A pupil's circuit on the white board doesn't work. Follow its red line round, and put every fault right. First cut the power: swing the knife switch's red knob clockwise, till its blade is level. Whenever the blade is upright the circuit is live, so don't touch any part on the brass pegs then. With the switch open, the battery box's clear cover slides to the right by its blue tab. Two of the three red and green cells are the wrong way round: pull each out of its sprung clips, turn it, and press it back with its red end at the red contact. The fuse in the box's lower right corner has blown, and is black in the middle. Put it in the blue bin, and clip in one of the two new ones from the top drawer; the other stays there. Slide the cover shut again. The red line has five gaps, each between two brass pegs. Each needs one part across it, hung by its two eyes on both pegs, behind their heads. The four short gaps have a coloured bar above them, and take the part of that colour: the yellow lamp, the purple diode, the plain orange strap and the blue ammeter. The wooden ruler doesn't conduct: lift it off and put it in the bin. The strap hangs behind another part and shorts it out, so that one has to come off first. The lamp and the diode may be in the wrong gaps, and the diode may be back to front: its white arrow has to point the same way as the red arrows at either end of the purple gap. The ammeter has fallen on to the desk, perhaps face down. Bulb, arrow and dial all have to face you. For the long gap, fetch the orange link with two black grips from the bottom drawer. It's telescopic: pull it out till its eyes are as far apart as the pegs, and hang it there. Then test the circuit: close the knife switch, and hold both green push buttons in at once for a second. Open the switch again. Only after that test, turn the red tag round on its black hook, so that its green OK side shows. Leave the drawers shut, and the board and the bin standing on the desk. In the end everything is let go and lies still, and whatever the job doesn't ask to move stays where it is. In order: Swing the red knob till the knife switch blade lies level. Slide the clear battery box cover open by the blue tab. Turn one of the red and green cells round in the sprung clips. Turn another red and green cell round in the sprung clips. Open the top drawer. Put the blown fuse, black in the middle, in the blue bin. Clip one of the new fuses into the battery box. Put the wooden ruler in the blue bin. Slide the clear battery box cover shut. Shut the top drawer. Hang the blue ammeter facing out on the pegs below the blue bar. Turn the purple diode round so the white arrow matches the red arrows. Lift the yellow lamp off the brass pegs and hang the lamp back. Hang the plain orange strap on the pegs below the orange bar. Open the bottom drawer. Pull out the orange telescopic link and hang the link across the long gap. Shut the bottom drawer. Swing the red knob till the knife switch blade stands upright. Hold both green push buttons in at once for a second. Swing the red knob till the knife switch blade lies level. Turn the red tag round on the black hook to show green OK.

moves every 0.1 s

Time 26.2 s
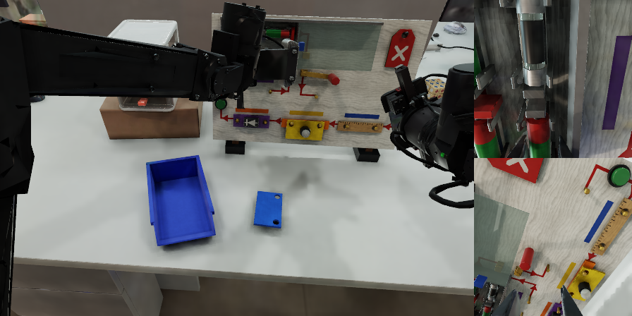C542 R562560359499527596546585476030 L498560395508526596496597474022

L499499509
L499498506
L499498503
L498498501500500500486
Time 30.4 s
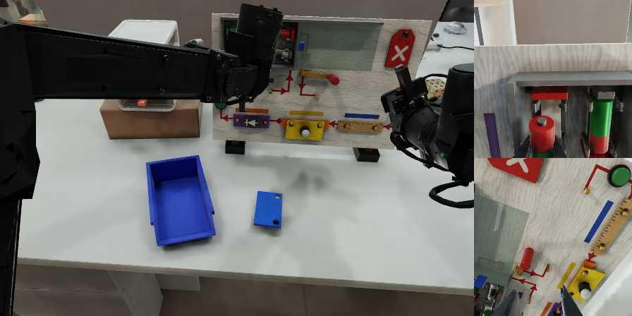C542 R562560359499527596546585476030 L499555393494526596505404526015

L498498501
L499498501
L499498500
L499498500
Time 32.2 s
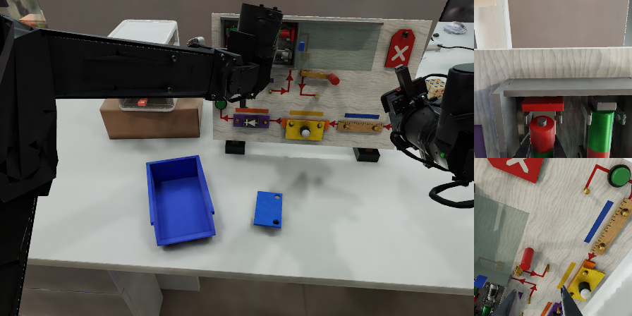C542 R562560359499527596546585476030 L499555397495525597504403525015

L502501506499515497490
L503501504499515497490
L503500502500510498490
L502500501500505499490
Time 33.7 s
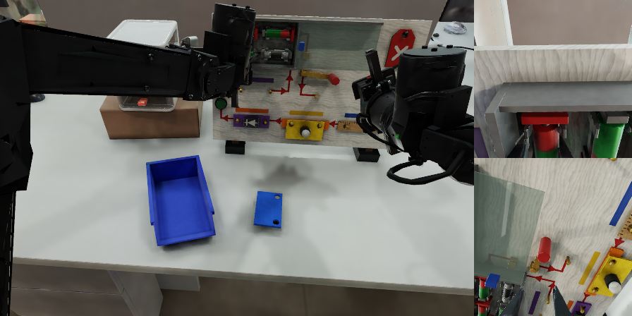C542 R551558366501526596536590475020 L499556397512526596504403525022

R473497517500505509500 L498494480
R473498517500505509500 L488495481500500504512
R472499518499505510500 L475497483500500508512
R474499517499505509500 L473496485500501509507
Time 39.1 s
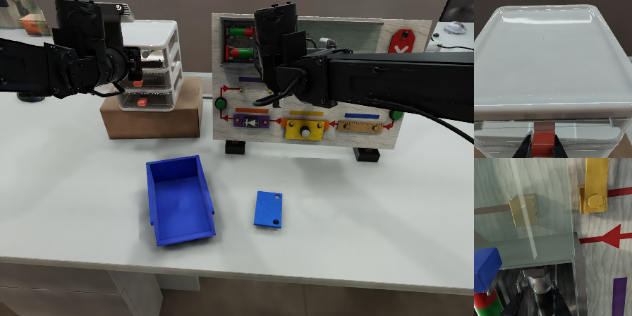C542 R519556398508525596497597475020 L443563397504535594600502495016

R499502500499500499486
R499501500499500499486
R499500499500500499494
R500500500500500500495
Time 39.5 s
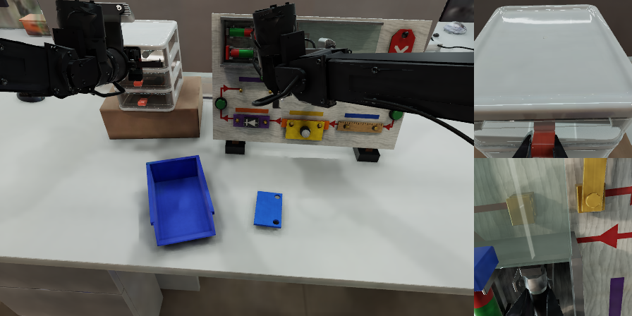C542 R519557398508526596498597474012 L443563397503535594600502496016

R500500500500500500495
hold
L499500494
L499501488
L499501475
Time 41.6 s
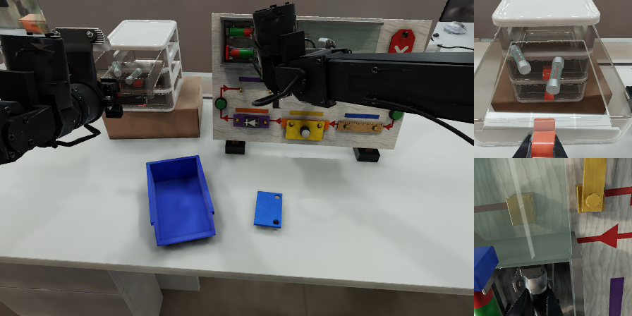C542 R519557398508526596498597474012 L443563365503534594600502496016

L500502493
L500501496
L499501498
L499502498
L499502498
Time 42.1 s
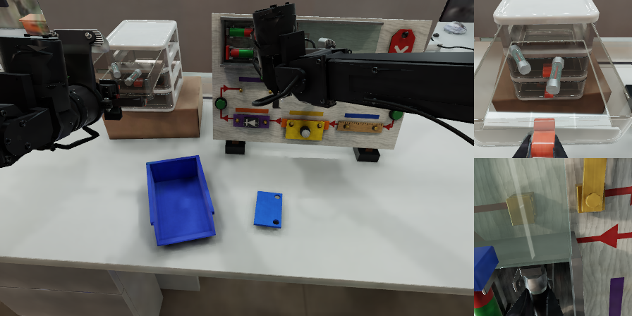C542 R519557398508526596498597474012 L443563364503534594600502496016

L500502499
L500501499
hold
R500497491 L500501500499500500514
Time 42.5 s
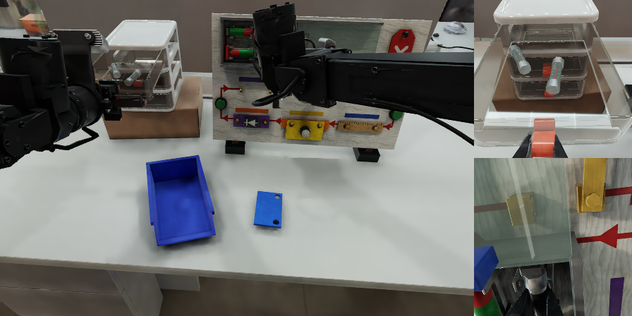C542 R519557398508526596498597474012 L442563364503535594600502496017

R499496483 L500501500499500500512
R497494471 L500491490499500500508
R495494464498499499490 L502480482
R497492470 L502478482
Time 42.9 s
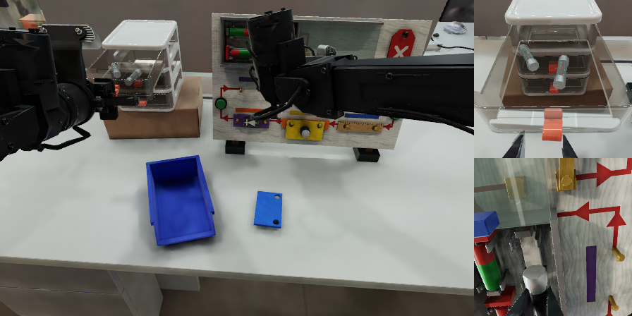C542 R516556387506528596499596472012 L441559360502535594600502497027

R493500475495498499490 L503480491495501500500
R488512475491496497490 L503482498490502500500
R482519472488494495490 L503479501488502499500
R487512480492496497490 L503490500490502499500
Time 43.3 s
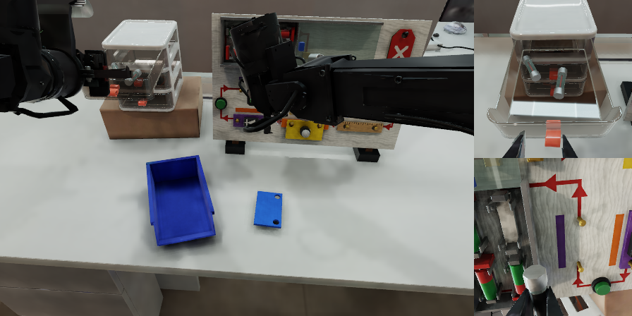C542 R510560378501537593504593463012 L441550359502543590600503497027

R489511481492496497490 L503497503489502500500
R486512478491495497490 L504499509487503500500
R482516474489494496490 L504495512487503500500
R486509481492495498490 L504498507491503500500
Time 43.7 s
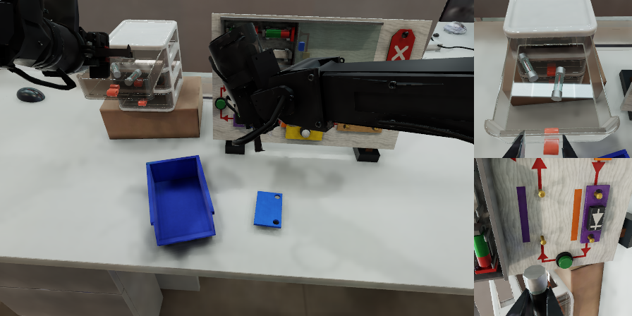C542 R503566370496547588510588453012 L442548362502555583600503495027

R488510482492495498490 L504503510490504500500
R486514479491495497490 L505504516488505500500
R481518473489493496490 L506505521487506501500
R486514481492495497490 L505505512491505500500
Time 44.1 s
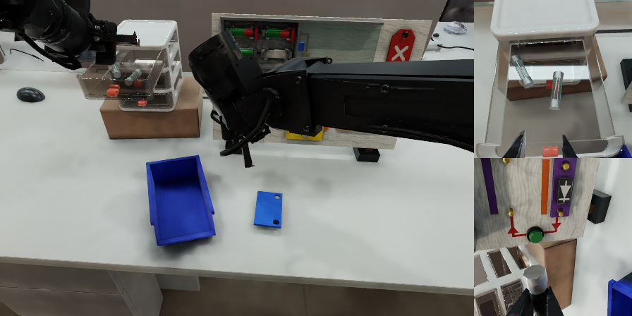C542 R496570363491557582516582445012 L442549369504566575600504492027

R488515482491495497490 L505505512491505500500
R486517479490494497490 L505503516489506501500
R481520473489492496490 L506505521487507501500
R486515480492494497490 L505507511490505500500
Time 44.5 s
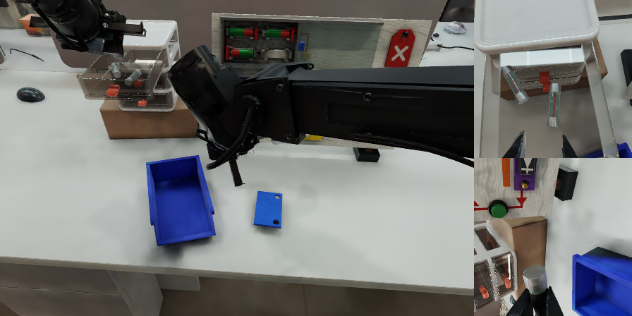C542 R489576355486566574524575438012 L443551376506575566599504487027

R488514482492495497490 L505508509490505500500
R485515479491494497490 L505507513489505500500
R482520473489492496490 L505510518487505500500
R487515480492494497490 L504510508490504500500
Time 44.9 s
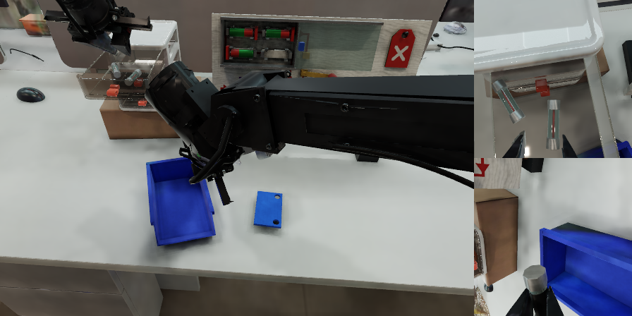C542 R483581348482573566530568433012 L444552382507581558598504483027

R489514482492494497490 L504513501491503499500
R486515479491494497490 L504513500491503499500
R482520473489492497490 L504518502490502499500
R487516479492494497490 L504516499492502499500
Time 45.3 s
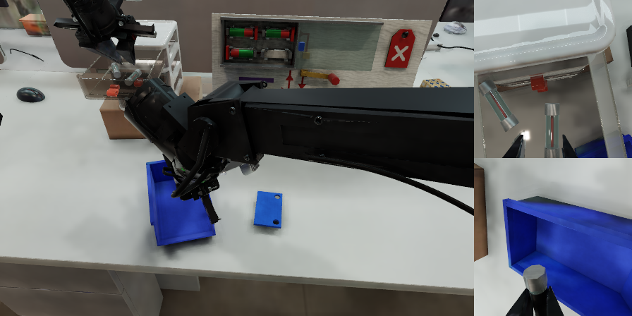C542 R476588340478581554539559429012 L444558384507588547598503481027

R491520485494495498490 L504507497496502499500
R492526487495496498490 L504499497
R493525489495497498490 L503498498
R496526493497498498490 L503498498
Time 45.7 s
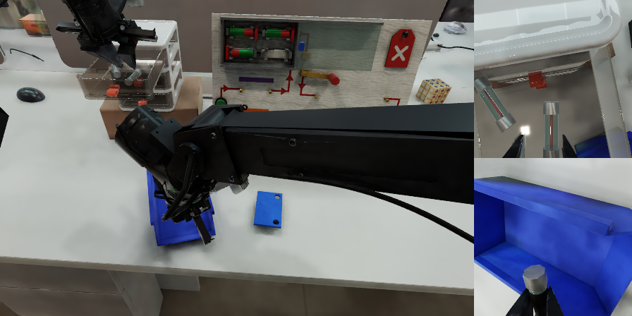C542 R472596335476585548543553427012 L445559383507589545598503480027

R500523499 L504499498
R501523501 L503499499
R501514502
R501511502
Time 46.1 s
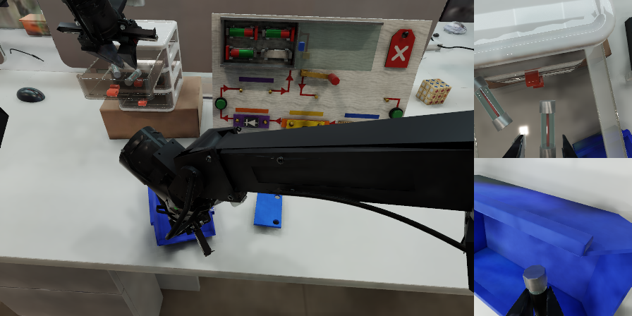C542 R472603335476585547543553427012 L445559383508589545598502479027

R502511502
R502512501
R502511501
R502509502
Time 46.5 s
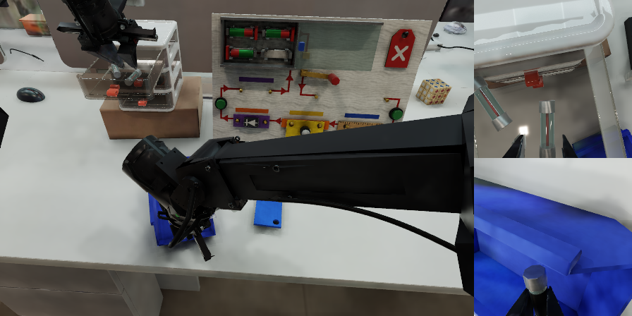C542 R472607335476585548543553427012 L445559383508589545598502479027

R502510502
R502510501
R503509501
R503506501
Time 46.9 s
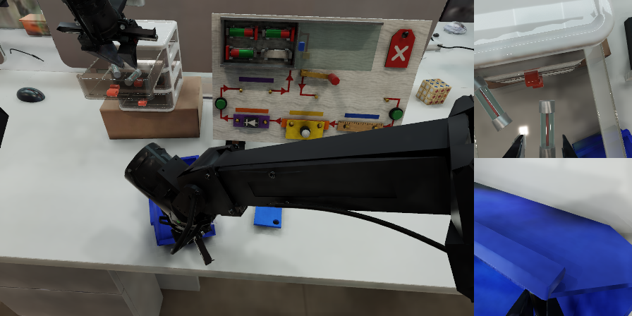C542 R472610334476585548543553427012 L445559383508589545598502479027

R502503502
R502502502
R503502501
R503501502
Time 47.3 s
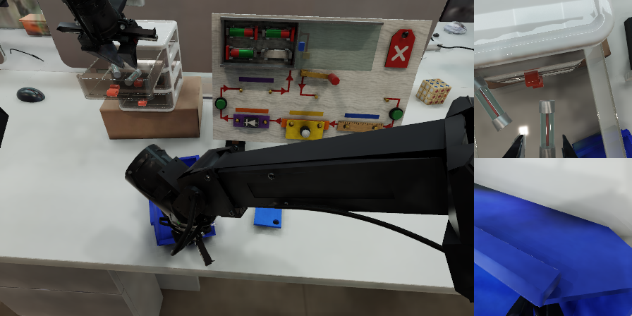C542 R472610335476585548543553427012 L445559383508589545598502479027

R502501502
R502501501
hold
hold
hold
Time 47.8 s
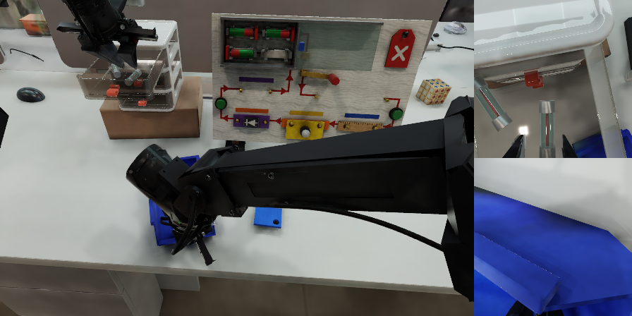C542 R472610335477585547543553427012 L445559383508589545598502479027

hold
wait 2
R500499501500500500514 L501505503
R500499501500500500508 L502509505
R501485500500500500505 L502511506
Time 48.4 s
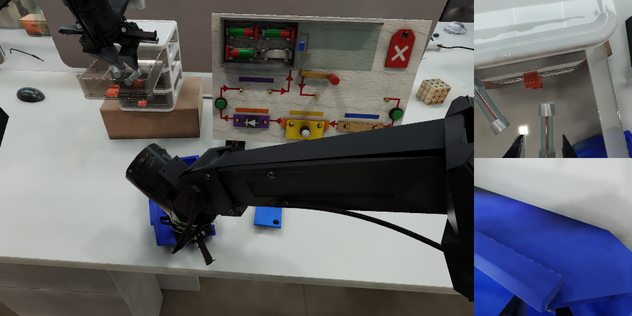C542 R472610335477585547543552427020 L445561384508589545598502479027

R501472500 L501510506
R501466500 L501508506
R501474500 L501504504
R502481499 L501503503
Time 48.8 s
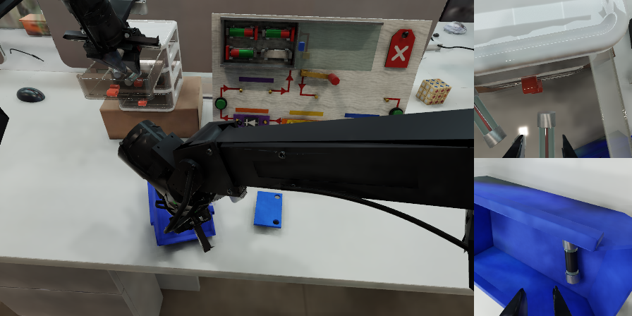C542 R472601335477585547543553427020 L445563385508589545598502479027

R502482499 L501504502
R501480499 L501503503
R500482499 L501502503
R500485499 L501502502
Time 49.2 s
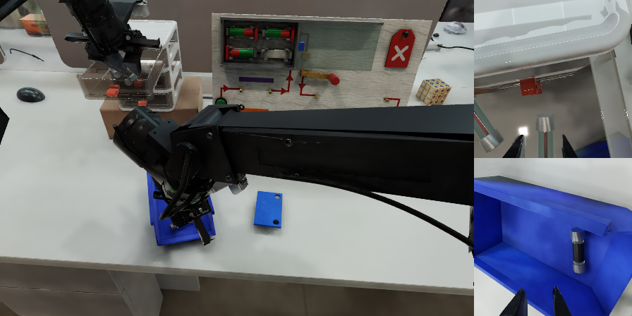C542 R472596335477585547544552427020 L446564385508589545598502479027

R501487499 L501502502
R501487499 L500502502
R500487499 L500501502
R500487499 L500502502
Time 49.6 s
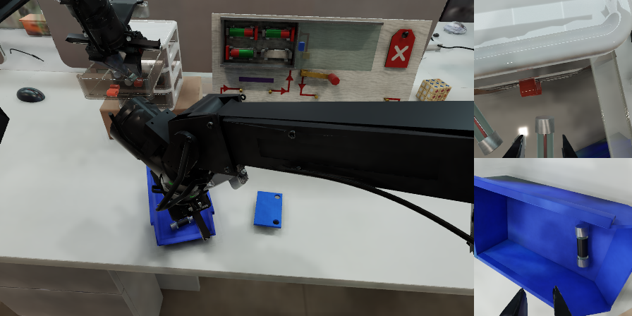C542 R472593335478585547544552427020 L446565385508589545598502479027

R500489499 L500502502
R500492499
R500494499
R500495499 L500500501500500500479
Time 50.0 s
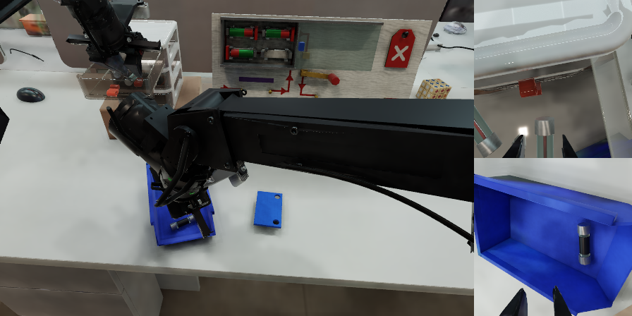C542 R472592335478585547544552427020 L446565386508589545598502479021

R500495499 L500500501500500500479
R500495499 L500501501500500500490
R500496499 L500502500500500500495
L500502500500500500495
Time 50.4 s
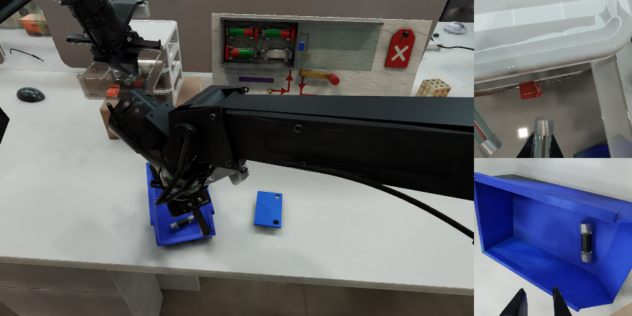C542 R472591335477585547543553427020 L446565386508589546598502479011

hold
hold
hold
hold
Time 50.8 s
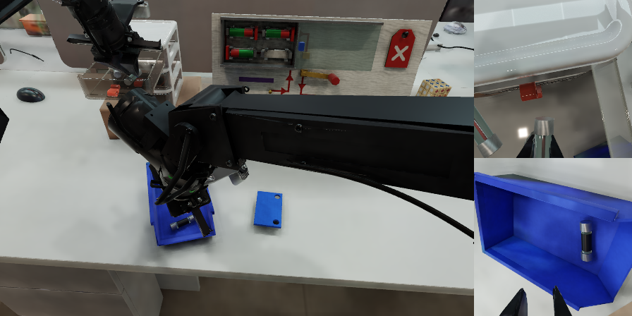C542 R472590335477585547543553427020 L446565386508589546598502479011

hold
R513501507503503500518 L500493498
R527501513506507500518 L500485497502500500490
R533499519508509500511 L500480498504500500490
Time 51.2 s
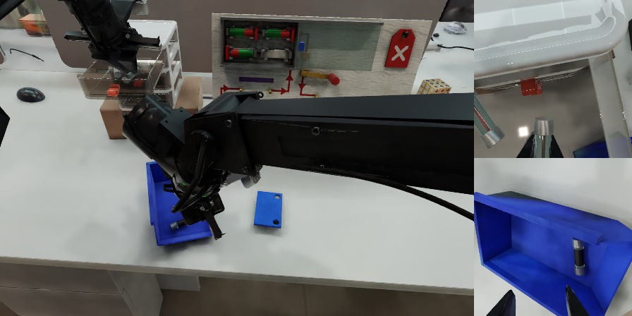C542 R479591336480584551541554427036 L446563385508589545598502479011

R534497523510510501500 L499477501508500500490
R534497522510510501500 L499474502512500500490
R533498521509510501500 L499473505515500500490
R532498521509510501500 L499473507516500500490
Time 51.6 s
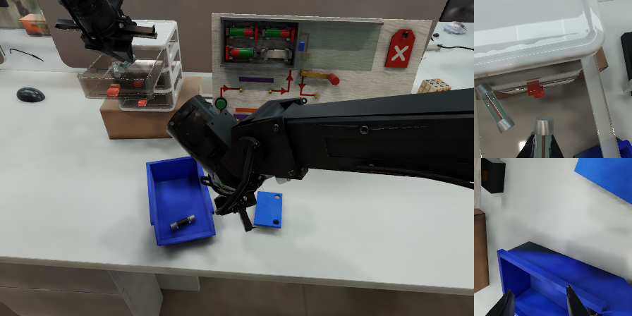C542 R494591342488578562532562428037 L445556384509583555598503479011

R533498521510510501500 L500473508517500500490
R533498521510510501500 L500473508517500500490
R534498521510510501500 L507476507516502501490
R534498521510509501500 L514480506516504502490
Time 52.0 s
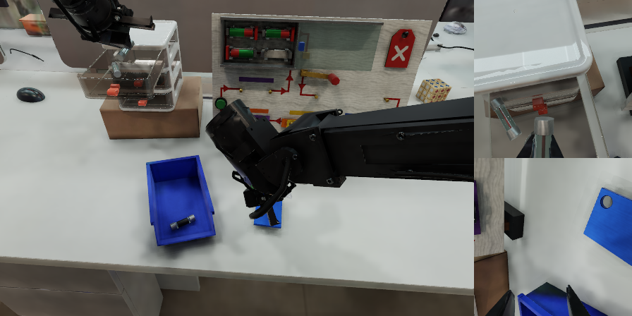C542 R508591348496571571523569432037 L447550385510573567598506479011

R534498520510509500500 L519483506515505503490
R534497521510509500500 L525486506514506504490
R534498520510509500500 L531491505513507504490
R534498520510508501500 L535494503512509505490
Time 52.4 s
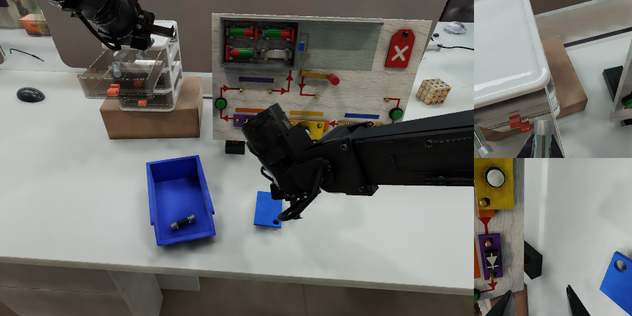C542 R521591354505563578516576437037 L457550384514565575595513471011

R534498520511508501500 L535494504512509505490
R534497521511508501500 L535492504513508505490
R533496520511508500500 L535493504513508504490
R534496520511507500500 L535493503512508504490
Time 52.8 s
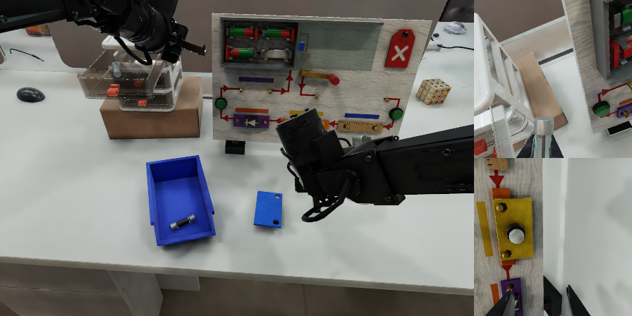C542 R535591359514553584509583446037 L471552383520558579590522461011

R535497520511507501500 L535492503512508504490
R534497520512507501500 L535492503512508504490
R534496519512507501500 L522492504512510511490
R534497520512508501500 L508492505511512519490
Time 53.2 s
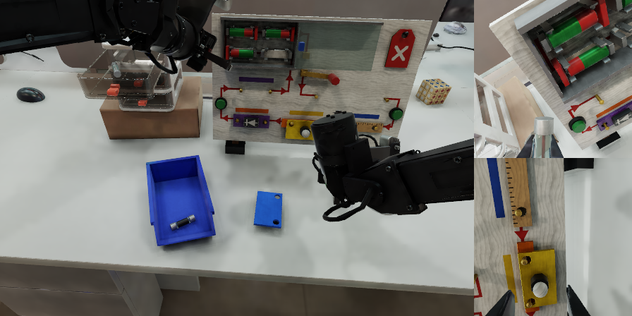C542 R549590365522541588503590457037 L482552382526551582581535453011

R534499519511507500500 L500493505510513524490
R534499519510507500500 L499494505510513525490
R534499520511507501500 L499494504510513526490
R533500520511506501500 L500494504510513526490
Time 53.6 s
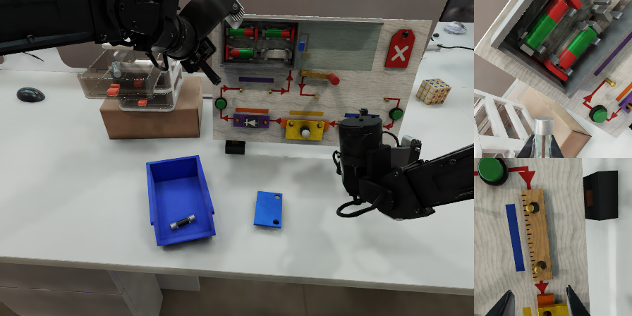C542 R563590371531530590499595468037 L480552382524551583556562446011

R523503526508504500500 L500494504511516530490
R513505532505501500500 L500494504512519534490
R503503523 L515495503513516526490
R499501510 L530496503513511515490
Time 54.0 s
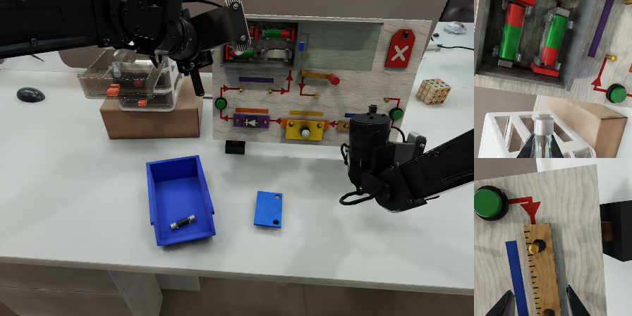C542 R569592379535526590498596473037 L482553382524548584520582447011

R497500504 L539497502513508507490
R497501503 L539498502513507505490
R497501502 L537496503513506505490
R498500502 L537495503513506505490
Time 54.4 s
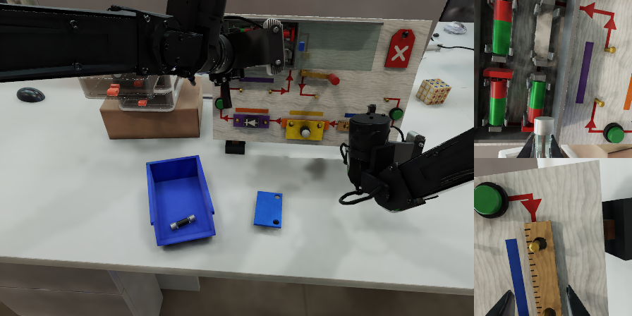C542 R569592379534525591498597474037 L497555381530540587507590456011

L538496503513506504490
L538497502513506504490
L536496502513506504490
L522494502509503502490
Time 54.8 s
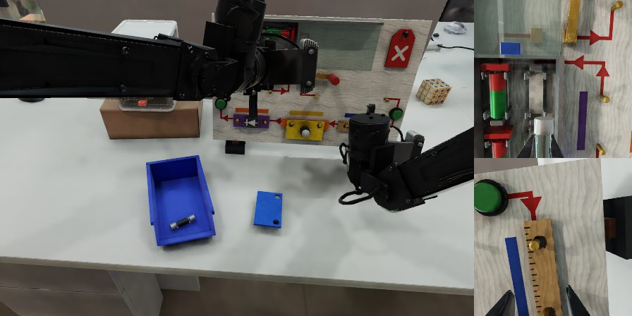C542 R568592379533525591498597474037 L510557381536532588498594467011

L515494509508502501490
L513495515507501501490
L514496516507501500490
L510494512506501500490
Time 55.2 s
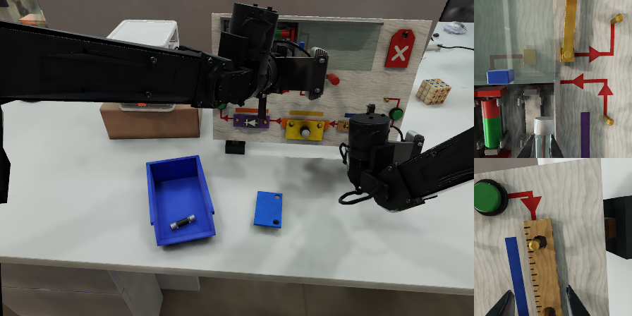C542 R568592379533525591498597474037 L514559384537529588494596472011

L506491511505501499490
L504490512504500498490
L502492512503500497490
L502494511502500498490
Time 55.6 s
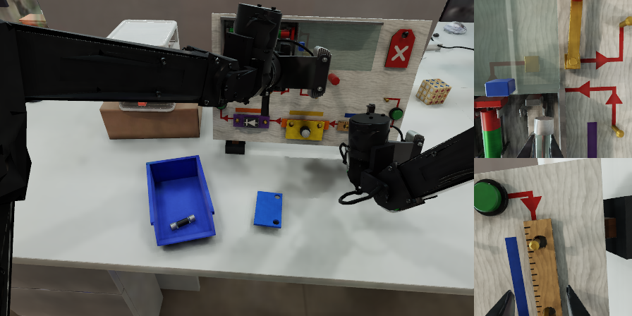C542 R568592379533525591498597474037 L516559387537527589494596473011

L502494510502500498490
L502494510502500498490
L502495509
L502495506
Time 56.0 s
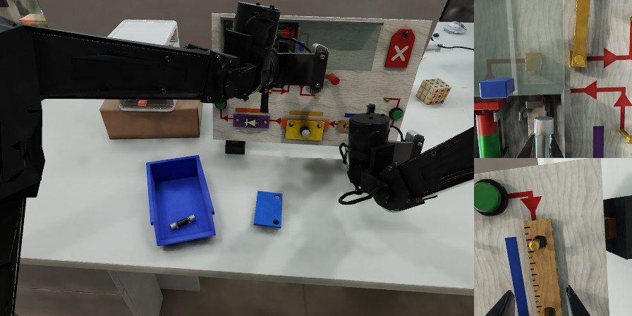C542 R568592379533525591498597474037 L516559390537527589494596473011

L501494503
L501493503
L501494503
L501494503
L501494503
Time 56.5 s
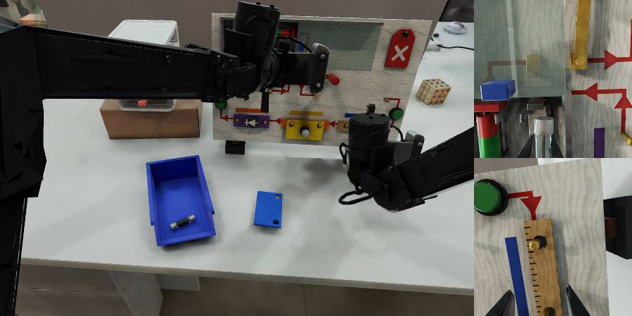C542 R568592379533525591498597474037 L516559390538527589494596473011

L500494502
L500495502
L500497501
L500498500
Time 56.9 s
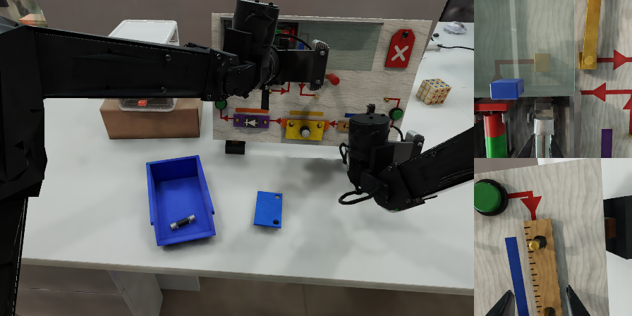C542 R568592379533525591498597474037 L516558391538525589496597475011

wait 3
L499502502
L498503504
L499503506
L501502506
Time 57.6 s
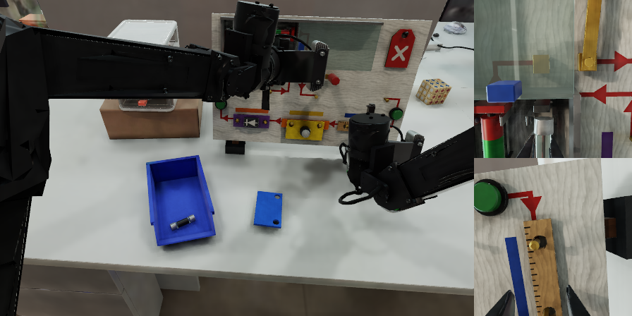C542 R568592379533525591498597474037 L516558392538525589496597475011

L501502507
L501503507
L500503506
L500502505500506499490
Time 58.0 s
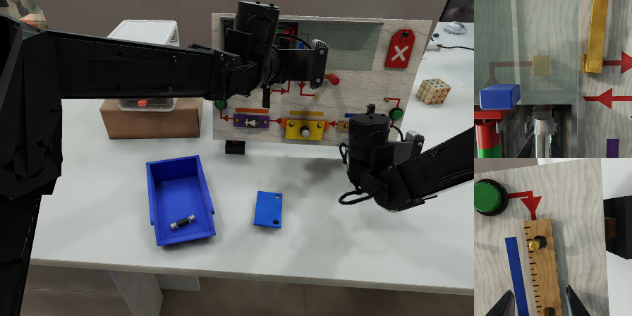C542 R568592379533525591498597474037 L517559394538524589496597475011

L500501504500510498490
L502501504500514497490
L500500500500500500490
L500500500500500500490
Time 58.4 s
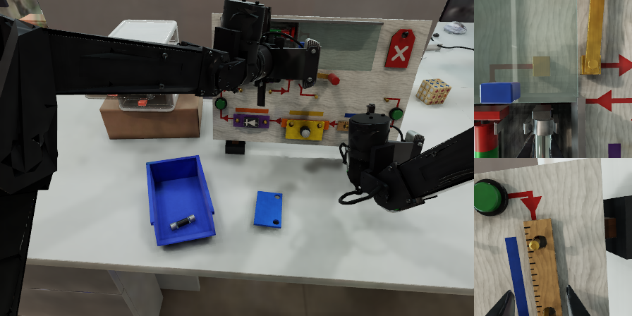C542 R568592379533525591498597474037 L517559395546524585496597474011

L498501501
hold
hold
L499500501500500500514
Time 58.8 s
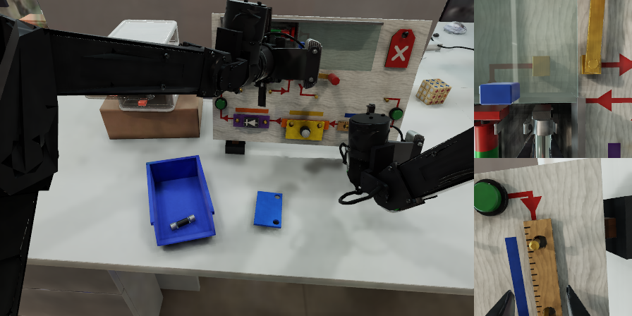C542 R568592379533525591498597474037 L517559395546524585496597474012

L499500501500500500507
hold
hold
hold
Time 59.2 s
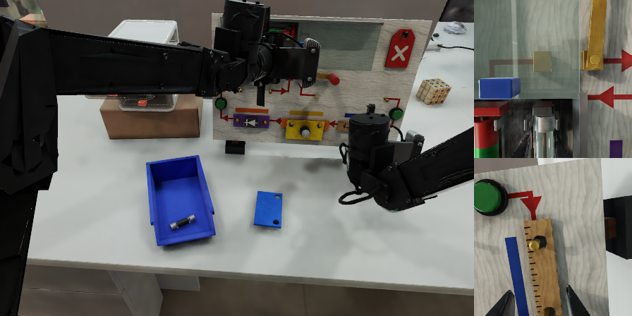C542 R568592379533525591498597474037 L516559396546524586496597474018

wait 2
L499500496500498501500
L499498492500496501500
L499498490500495501500
L498496491500496501500
L496496494500491502500
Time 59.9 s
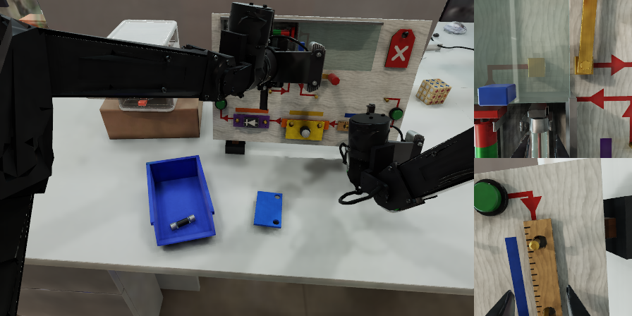C542 R568592379533525591498597474037 L517559393541525588495597474018

L494496495500485503500
L495496495500482504500
L495496495500481504500
L492501497499481504500
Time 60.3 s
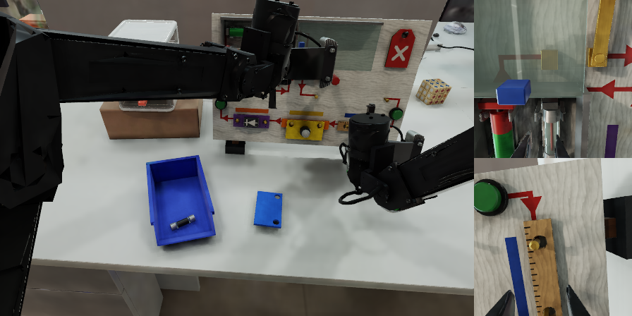C542 R568592379533525591498597474037 L516557391522525594496597475018

L492504497499481505500
L494503498499487503500
L495502498499493502500
L496501499
